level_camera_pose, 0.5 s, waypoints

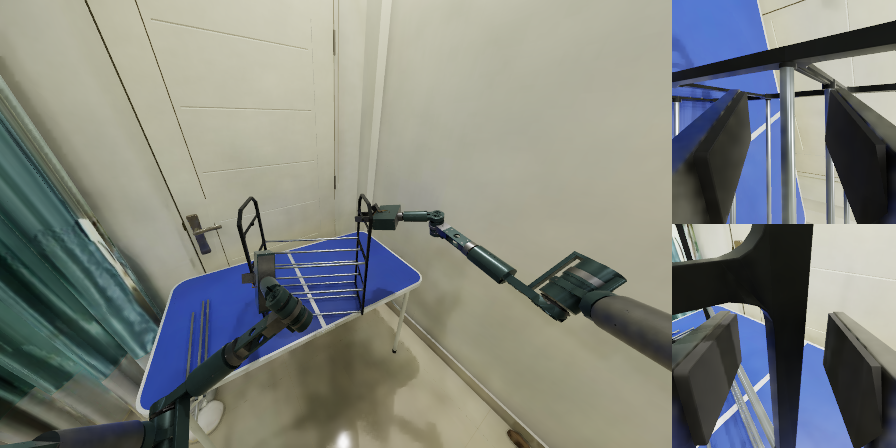R 99 345 704, -89 21 41, 42 2 91, 36. L -253 431 472, -48 44 76, -4 -87 49, 33. Base. Camera 730, 0 47 88, 100 0 0
R525586426411521541542502591036 L437608368452544576496413549033 B500500500

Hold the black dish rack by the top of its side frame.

R525585426411520542543501591017 L437608368451544576496413549031
